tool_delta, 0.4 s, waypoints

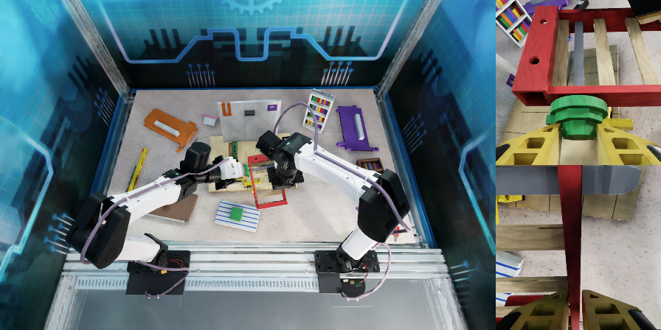R 97 819 372, 0 100 5, 98 -1 18, 6. L -40 809 420, 80 50 32, 16 32 -93, 21. Camera 942, -2 88 48, 100 2 0

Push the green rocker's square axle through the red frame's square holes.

R499502501500499501494 L507500505498502500479
